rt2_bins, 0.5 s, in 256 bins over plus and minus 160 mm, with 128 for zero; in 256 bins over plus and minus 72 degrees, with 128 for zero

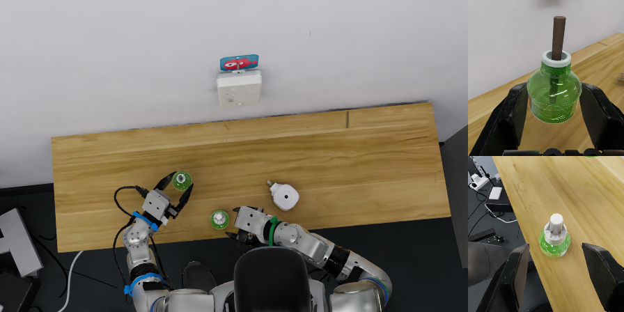R 193 65 78, 26 78 -57, 94 -33 -1, 51. L 287 182 104, 79 -60 -13, -60 -80 1, 45. Camera 28 64 1481, 22 0 -97, -2 -100 0

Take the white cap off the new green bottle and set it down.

0 136 149 113 128 128 128 95 128 128 128 128 128 128 255
